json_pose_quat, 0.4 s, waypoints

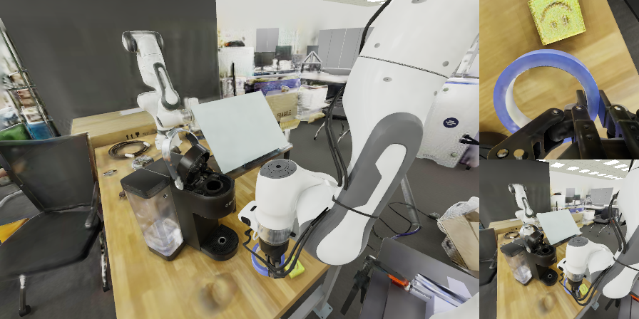R 397 116 67, -2 0 -100, -75 66 2, 17. Camera 243 395 617, 59 -63 -51, -74 -67 -3
{"arm": {"position": [0.397, 0.116, 0.067], "rotation": [0.009, 0.411, -0.912, -0.005], "gripper": 0.017}}

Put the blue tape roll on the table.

{"arm": {"position": [0.349, -0.028, 0.067], "rotation": [-0.003, 0.556, -0.831, -0.002], "gripper": 0.000}}
